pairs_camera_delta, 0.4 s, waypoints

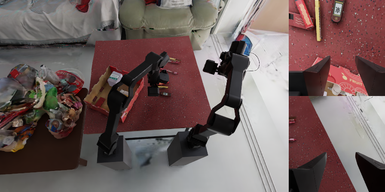R 404 -122 819, 21 2 98, 92 33 -21, 50. L 46 -52 911, -1 46 89, 1 89 -46, 42. Camera 879, -1 -49 -87

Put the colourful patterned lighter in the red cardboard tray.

R: position x=+0 y=+0 z=+0 rotation rx=+0.0 ry=+0.0 rz=-0.1 grip=+1 | L: position x=+91 y=+4 z=+35 rotation rx=-1.2 ry=+7.0 rz=+9.2 grip=+1
